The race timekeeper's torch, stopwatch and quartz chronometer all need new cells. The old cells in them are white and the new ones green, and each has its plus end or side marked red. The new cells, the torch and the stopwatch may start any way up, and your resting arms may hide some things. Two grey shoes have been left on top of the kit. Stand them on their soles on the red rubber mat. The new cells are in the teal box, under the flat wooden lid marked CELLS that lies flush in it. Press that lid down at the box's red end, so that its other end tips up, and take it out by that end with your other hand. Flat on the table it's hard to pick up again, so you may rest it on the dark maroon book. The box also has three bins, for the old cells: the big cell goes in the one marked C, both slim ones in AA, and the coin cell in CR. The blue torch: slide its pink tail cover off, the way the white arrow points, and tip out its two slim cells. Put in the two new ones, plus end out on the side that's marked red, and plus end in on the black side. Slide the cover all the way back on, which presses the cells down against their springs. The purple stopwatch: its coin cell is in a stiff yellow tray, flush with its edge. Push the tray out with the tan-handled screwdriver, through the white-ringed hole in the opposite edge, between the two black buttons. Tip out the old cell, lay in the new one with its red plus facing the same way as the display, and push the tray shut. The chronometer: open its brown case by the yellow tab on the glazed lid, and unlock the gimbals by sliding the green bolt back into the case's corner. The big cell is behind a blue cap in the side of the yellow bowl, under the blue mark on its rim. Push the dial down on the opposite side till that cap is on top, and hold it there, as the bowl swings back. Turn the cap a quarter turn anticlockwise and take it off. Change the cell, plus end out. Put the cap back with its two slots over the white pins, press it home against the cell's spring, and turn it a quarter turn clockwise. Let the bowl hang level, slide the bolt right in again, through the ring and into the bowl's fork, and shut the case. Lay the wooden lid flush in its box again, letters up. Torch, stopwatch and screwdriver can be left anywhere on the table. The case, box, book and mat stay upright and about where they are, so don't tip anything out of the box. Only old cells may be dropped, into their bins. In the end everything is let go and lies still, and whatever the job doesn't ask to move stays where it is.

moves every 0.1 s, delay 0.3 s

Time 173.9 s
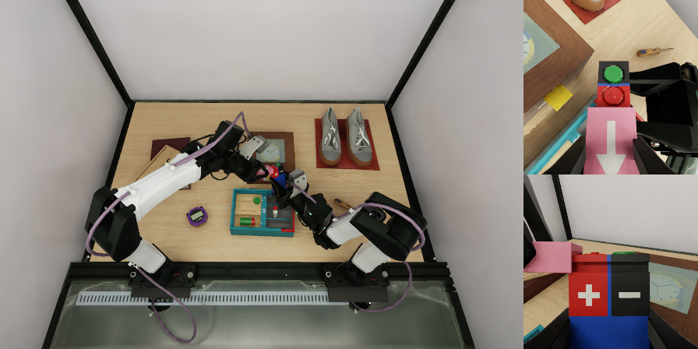C560 R513698365445504584584508554042 L505689363569571517559459431031

R498499498 L502497502
R498498499 L502497502
R499497499 L502496502
R499497500 L501497502
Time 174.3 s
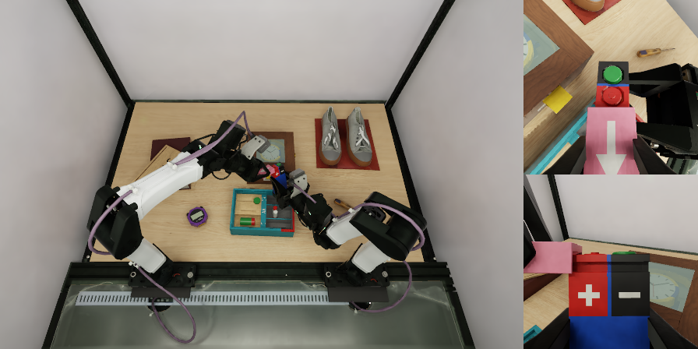C560 R513699365446505584584507554042 L505690363568571517559459431031

R500498500 L501497502
R501498500
hold
hold
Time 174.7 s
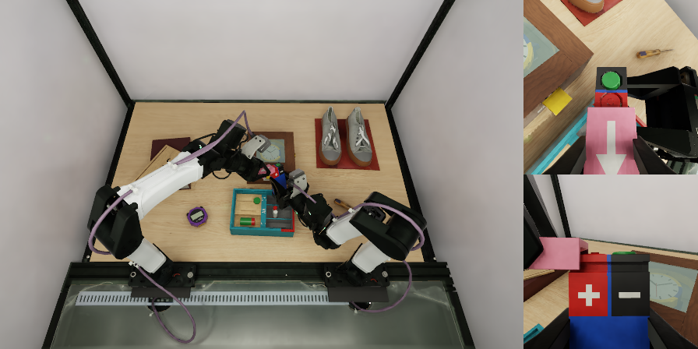C560 R513698365445504583583508555042 L506689364569571517559459431031

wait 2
R497500498500498500490 L503499503501499499490
R494499496501496500490 L506498506502499498490
R492498494501495500490 L510496508502498498490
R489498492501493500490 L512495510503496499490
